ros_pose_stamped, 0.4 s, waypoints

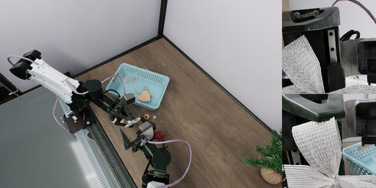R 146 12 202, -2 100 3, 100 3 -10, 94. L 145 21 220, 31 -95 -2, 2 -2 100, 71. Camera 29 -214 832, 31 44 -84, 82 -57 0
right_pose: {position: {x: 0.1455, y: 0.0122, z: 0.2021}, orientation: {x: -0.510, y: -0.473, z: -0.477, w: 0.537}}
right_gripper: {position: 0.0940}
left_pose: {position: {x: 0.1451, y: 0.0212, z: 0.2199}, orientation: {x: 0.706, y: 0.116, z: 0.107, w: 0.690}}
left_gripper: {position: 0.0712}

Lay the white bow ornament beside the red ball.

right_pose: {position: {x: 0.1522, y: 0.0137, z: 0.2107}, orientation: {x: -0.509, y: -0.462, z: -0.491, w: 0.535}}
left_pose: {position: {x: 0.1451, y: 0.0212, z: 0.2249}, orientation: {x: 0.699, y: 0.113, z: 0.111, w: 0.697}}
left_gripper: {position: 0.0663}
